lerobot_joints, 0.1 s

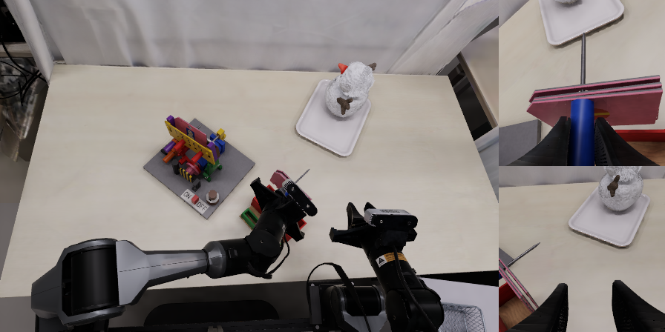R joints 0 20 -25 1 43 -1, 176 -301 256, 85 0 -53, 0 -100 0, 31. L joints -80 114 -81 65 42 -68, 234 -162 174, 70 -38 -61, -67 -65 -36, 16. Camera -3 0 859, 41 -11 -91, -2 -99 11
{"right_j1.pos": 0.1, "right_j2.pos": 19.7, "right_j3.pos": -25.4, "right_j4.pos": 1.0, "right_j5.pos": 42.9, "right_j6.pos": -0.9, "right_grip.pos": 31, "left_j1.pos": -80.2, "left_j2.pos": 113.8, "left_j3.pos": -80.7, "left_j4.pos": 65.2, "left_j5.pos": 41.7, "left_j6.pos": -67.9, "left_grip.pos": 17}

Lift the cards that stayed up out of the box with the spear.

{"right_j1.pos": 0.1, "right_j2.pos": 19.7, "right_j3.pos": -25.4, "right_j4.pos": 1.0, "right_j5.pos": 42.9, "right_j6.pos": -0.9, "right_grip.pos": 32, "left_j1.pos": -81.5, "left_j2.pos": 112.9, "left_j3.pos": -76.5, "left_j4.pos": 69.3, "left_j5.pos": 40.0, "left_j6.pos": -73.8, "left_grip.pos": 0}
